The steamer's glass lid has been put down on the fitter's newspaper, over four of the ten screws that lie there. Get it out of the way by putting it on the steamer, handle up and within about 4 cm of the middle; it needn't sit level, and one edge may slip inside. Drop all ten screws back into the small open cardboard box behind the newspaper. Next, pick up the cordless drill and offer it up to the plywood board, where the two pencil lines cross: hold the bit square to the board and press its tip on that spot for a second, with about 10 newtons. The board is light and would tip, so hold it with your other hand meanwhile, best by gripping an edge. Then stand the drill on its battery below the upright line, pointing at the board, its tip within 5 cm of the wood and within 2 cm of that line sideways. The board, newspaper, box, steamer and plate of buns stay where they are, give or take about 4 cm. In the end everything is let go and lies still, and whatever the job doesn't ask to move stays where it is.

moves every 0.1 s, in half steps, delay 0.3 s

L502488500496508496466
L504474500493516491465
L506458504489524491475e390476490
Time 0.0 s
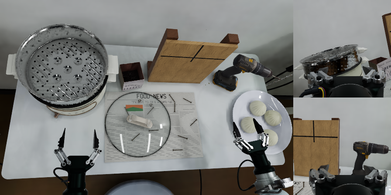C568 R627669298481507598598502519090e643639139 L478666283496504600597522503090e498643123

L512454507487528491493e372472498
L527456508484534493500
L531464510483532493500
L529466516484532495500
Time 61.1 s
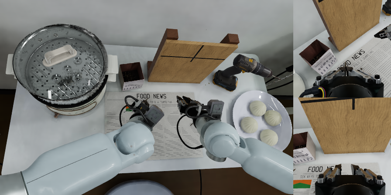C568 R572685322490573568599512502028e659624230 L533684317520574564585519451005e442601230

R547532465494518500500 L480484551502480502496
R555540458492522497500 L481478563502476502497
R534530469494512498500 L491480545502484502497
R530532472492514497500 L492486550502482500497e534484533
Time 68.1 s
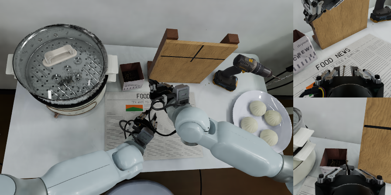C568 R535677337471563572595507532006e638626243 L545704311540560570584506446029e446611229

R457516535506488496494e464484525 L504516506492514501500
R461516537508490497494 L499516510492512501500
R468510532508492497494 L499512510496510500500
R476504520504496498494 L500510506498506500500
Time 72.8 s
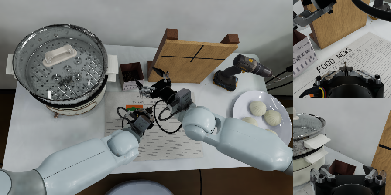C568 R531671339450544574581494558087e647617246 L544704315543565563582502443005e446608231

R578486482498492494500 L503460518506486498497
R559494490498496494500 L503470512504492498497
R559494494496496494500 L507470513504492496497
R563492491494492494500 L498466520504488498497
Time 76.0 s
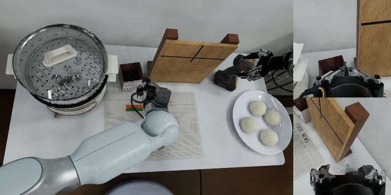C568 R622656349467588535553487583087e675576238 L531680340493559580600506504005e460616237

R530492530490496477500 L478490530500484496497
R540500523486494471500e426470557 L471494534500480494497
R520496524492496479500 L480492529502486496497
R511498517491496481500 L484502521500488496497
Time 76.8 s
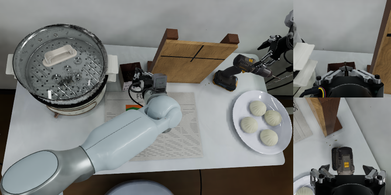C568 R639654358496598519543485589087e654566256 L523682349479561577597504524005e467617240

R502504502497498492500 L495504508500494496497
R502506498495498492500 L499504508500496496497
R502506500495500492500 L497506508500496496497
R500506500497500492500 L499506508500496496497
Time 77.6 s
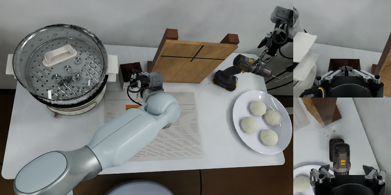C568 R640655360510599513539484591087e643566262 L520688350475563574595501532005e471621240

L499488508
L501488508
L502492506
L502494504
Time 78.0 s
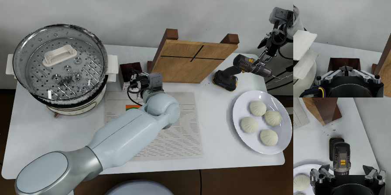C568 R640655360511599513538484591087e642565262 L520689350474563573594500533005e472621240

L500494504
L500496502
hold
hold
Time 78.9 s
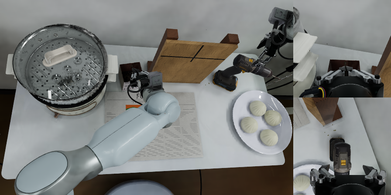C568 R640656360511599513538484591087e642565262 L520688351475562574594499533007e472621240

R500522496
R500522498
R500524498
R500520500
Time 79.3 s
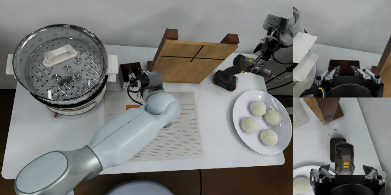C568 R640662359512599512538484591087e642568262 L520688351475562574594499533028e472621240

R500518500
R498518500
R498516500e490504505
R498514500
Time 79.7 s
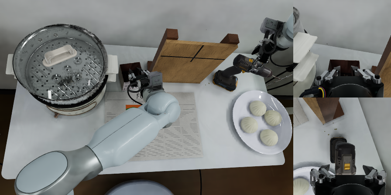C568 R641666359512599512538484591087e642570262 L520688351475562574594499533029e472621240

R504506500
hold
hold
hold
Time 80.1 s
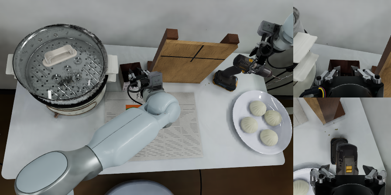C568 R641669358511599512539484591087e641571263 L520688351475562574594499533029e472621240

hold
R500502500500500500460 L500500500500500500531
R500502500500500500460 L500500500500500500531
R500502500500500500460 L500500500500500500521
R500500500500500500460 L500500500500500500506
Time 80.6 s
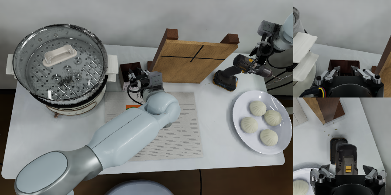C568 R641669359511599512538484591082e641571263 L520688351475562574594499533033e472621240

R500500500500500500460
R500500500500500500460
R500500500500500500460
R496482500500494500490 L500484500
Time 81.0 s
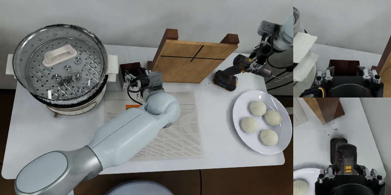C568 R641669359511599512538484591055e641571263 L520688351475562574594499533059e472621240

R494462502500490500490 L500470500500502502500
R492450495500478500490 L502450498502506504500
R496442500502466500490 L502440494504510504500
R497446492504462500490 L511436489506510504500
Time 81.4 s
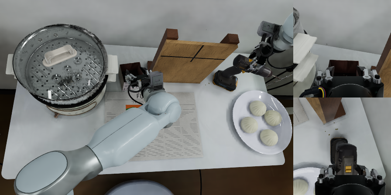C568 R640668358511599512536485592055e641570262 L521686350475562574595499533059e471620240

R495454484504464500490 L513438487504510504500
R484462473504462500490 L521442484504512504500
R480462468504462500490 L517442483504510504500e483496493
R473466464504462502490 L521444482504510504500e488500493
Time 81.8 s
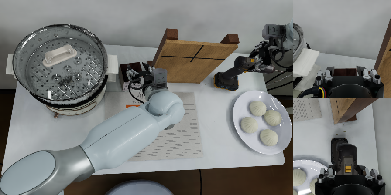C568 R637662354508599513512486598055e647563260 L522674349478560577596501527059e466617240

R467470459504462502490 L524446480504510502500
R459476457504462502490 L523448482504510502500
R455478454504464502490 L525444486504510502500
R470478476504478500490 L517464491
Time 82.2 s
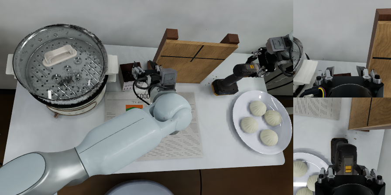C568 R632660345504599514483487598055e655557254 L527663346482557580598504519059e464615240

R470478476504478500490 L515466493500504500500
R460480469504470500490e526496478 L517462493500506502500
R460482471504476502490e521498482 L516462497502506500500
R454484470504478504490 L516464497502506500500
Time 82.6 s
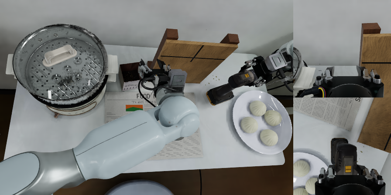C568 R624659336500599514462487592055e661554249 L531654343486555582599504514059e462613241

R450484468504472502490 L518460497502508502500
R454482472504476502490 L514462499502506500500
R452484472504474502490 L514462503502506500500
R448484472504470500490 L516458507500508500500
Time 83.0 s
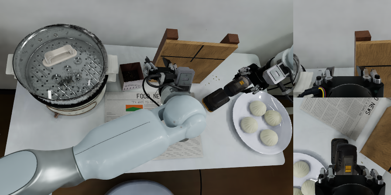C568 R616659327497599514446487583055e664553246 L535647342490555583599505509059e462610242

R452484474504476502490 L515460509500506500500
R446484474504474502490e504502496 L515460513502508500500
R442482474506468500490 L519460515500510500500
R448484478504476502490 L513464515500506498500
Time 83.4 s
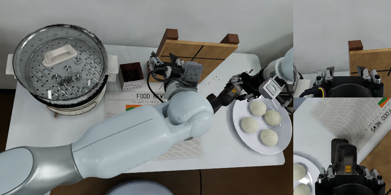C568 R607660319494599513431487571055e665552245 L539639343494554584600505504059e462607243

R444486476502474504490 L510462523500506498500
R436484477504466502490 L516462527498510498500
R445484486504474502490 L508466525500506498500e495460514
R445482488504474502490 L506470533498508498500e493454514
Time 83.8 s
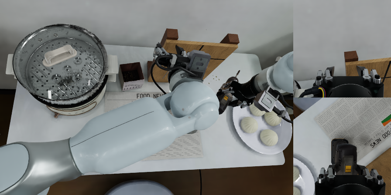C568 R598660312492599512419487557055e665552246 L542632346499554584600504498059e462603245

R441484487504466502490 L507474545496514498500
R433484487504460502490e481506517 L494492548496510496500
R432484493504458502490e481510519 L493518538494508496500
R454484505504466502490 L492538525494504500500e496480504
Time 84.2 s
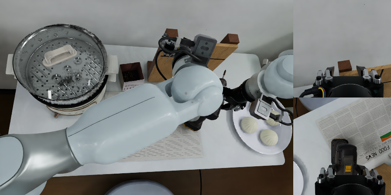C568 R589660307489599509409486539055e662552248 L546625351508555583599502489059e462597248

R467486510504476504490 L491540517e498480504
R477484516504482502490 L493532512
R481484517504486502490 L497528510
R483484515504490502490 L502520506
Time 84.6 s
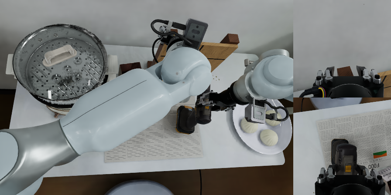C568 R579660303486599506402486513055e658553251 L546628358514557581599499484059e461593249

R487484515504492502490 L500522502
R489486517504492502490 L500520502e498488502
R487484517504492502490 L500522504e500486504
R487484517504490502490 L500516506
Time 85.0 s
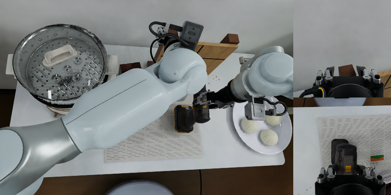C568 R578660304486599505401486504055e657553252 L546632360513557581599499485059e462592249

R489484517504490502490 L500514506
R489484515504496504490 L502512502
R491484513 L500510500
R491484511 L500508498
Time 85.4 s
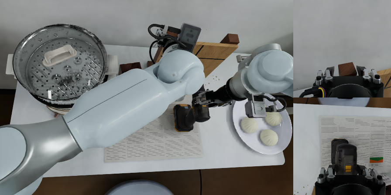C568 R577660305486599504401486497055e656554253 L546635361513558581599499485059e462591250

R493484512 L500506498
R493484512 L500506498
R495488510 L500506500
R497492508
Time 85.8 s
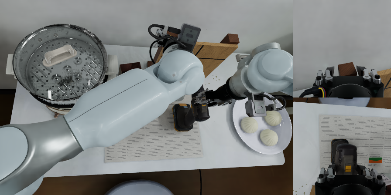C568 R576659305485599504401485496055e655554253 L546636361513557581599499485059e462591250

R498494504
R498496502
hold
hold
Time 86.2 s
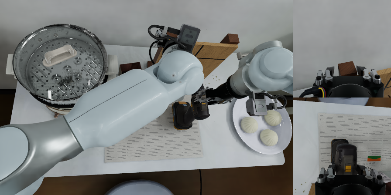C568 R576658306484599505401484496055e656554253 L546636361513558581599499485059e462592250

hold
L500500500500500500460
L500500500500500500460
L498500500500500500460
L494500500500500500460
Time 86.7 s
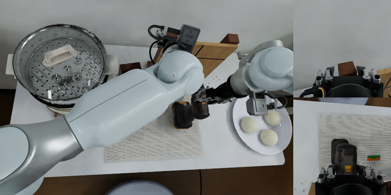C568 R576658307484599505401484496055e656553253 L546637361513558581599499485054e462592250

L496500500500500500460
L496500502500500500460
R500498504 L496500502
R499498508 L496500502
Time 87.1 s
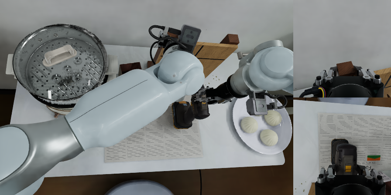C568 R576658307484599505401484496055e656553253 L547636361514558581599499484044e463592250

R501496514 L496500500
R501498516
R499500518
R497500516
R497502508 Le498484502
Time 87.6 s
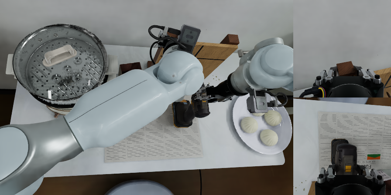C568 R576657308484599505401484496055e655553253 L547636361514558581599499484044e462591250

R499504508 Le498482504
R499504512
R499502514e485492507
R503500516e485490507
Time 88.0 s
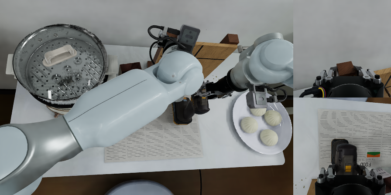C568 R576657311484599505401484495055e654553254 L547636361514558581599499484044e462591250

R506498521
R507498519
R507498517
R507498515 L506500498
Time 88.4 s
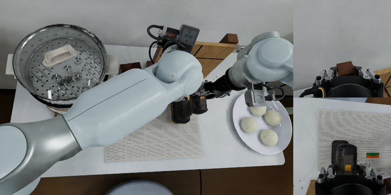C568 R575657311483599504402483495055e652553255 L546636361513558581599499484044e462590250

R509498515 L506500498
R509498515 L506500496
R509498515 L506500496
R509498515 L506500498
R509498515 L506500498
R509498515 L506500496
R509498515 L506500496
R509498515 L506500498
R509498515 L506500498
R509498515 L506500496
R509498515 L506500496
R509498515 L506500498
R509498515 L506500498
R509498515 L506500496
R509498515 L506500496
R509498515 L506500498
R509498515 L506500498
R509498515 L506500496
R509498515 L506500496
R509498517 L506500498
R508498521 L506500498
R508498521 L506500496
R509500517 L508500497
R509500517 L508500495
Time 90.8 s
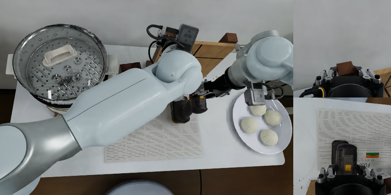C568 R574657312483599503402483494055e651552255 L545636361513558581599499485044e462590250

R509500517 L508500495
R509500517 L508500495
R511500517 L508500495
R511500517 L510500495
R511500515 L510500495
R511500515 L510500495
R511500517 L510500495
R511500517 L508500495
R511500515 L508500495
R511498515 L510500495
R511498517 L510500495
R511500517 L510500495
R511500515 L510500495
R511500515 L510500495
R511500517 L510500495
R511498517 L510500495
R511498515 L510500495
R511500515 L510500495
R511500517 L510500495
R510500503 L510500495
R509500489 L510500495
R508508471500500496490 L508500495
R503520458 L508500497
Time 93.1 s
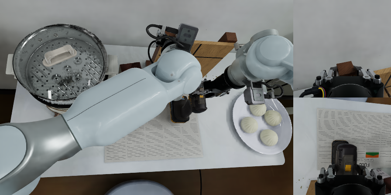C568 R574657312483598504402483495055e651552255 L545636362513557581599499485044e462590250

R502520468 L508500497
R505526484 L506500496
R506532496 L506500498
R507536492 L506500498
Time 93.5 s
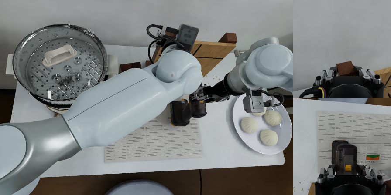C568 R574658307484599505401484495055e653552254 L545636361513558581599500485044e462589250

R505532492 L506500498
R504522494 L506500498
R504520496 L504500498
R504520498 L504500498
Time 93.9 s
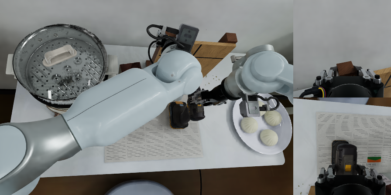C568 R574663306484599505401484495055e653554255 L545636361513558581599500485044e462589250

R504520498 L504500498
R504520498 L504500498
R504522498 L504500498
R504518496 L504500498
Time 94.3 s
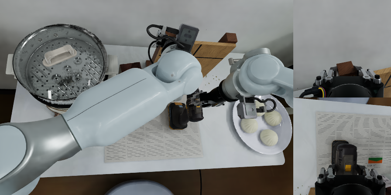C568 R574666306484599505401484495055e653555255 L545636361513558581599500485044e462589250

R504514494e494496504
R505512492e494496502
R505512490
R507512490
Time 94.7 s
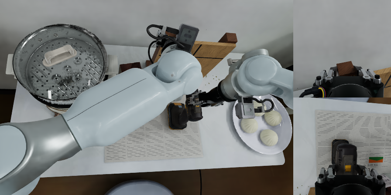C568 R574667307484599505401484495055e653556256 L545636361513558581599500485044e462589250

R507512490
R505512490
R505510492
R505510492496500500525 L504500498500500500518
R505510492496500500525 L504500498500500500518
R507510492498500498522 L502500500500500500516
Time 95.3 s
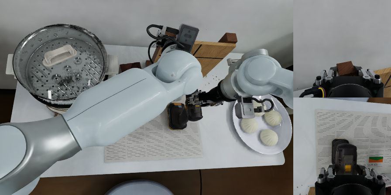C568 R574667307484599506401484495055e652555256 L545636361513558581599500485044e462589250

R506504498500500498507 L492500503502498500505
L490500505
L490500503
L490500503
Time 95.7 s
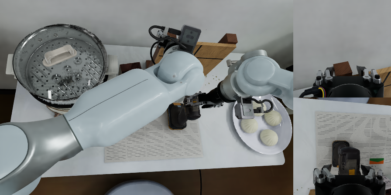C568 R574668306484599504401484495078e652556256 L547636361514558580599499484061e462589250

R502484500 L490486497
R502466498 L491470491
R502442502 L495448486
R502430504 L497430484
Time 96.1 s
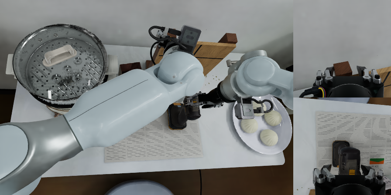C568 R575668306484599504401485495079e652555256 L547636361514557581599499484061e462589250

R500434506 L497434486
R500446504 L497444488
R500468502 L498468494
R500486502 L500482500
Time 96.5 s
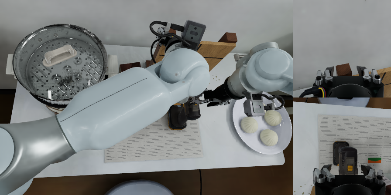C568 R575658305485599503401485495079e653551254 L546628357513558580599499485061e460586249

R498496500 L498494502
R498496500 L498494502e498488500
R498496500 L498494502
R498496502 L498496502
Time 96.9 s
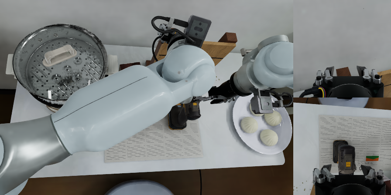C568 R576653306485599504401485495079e654548252 L546623356513557581599499484061e459584249

hold
hold
hold
hold
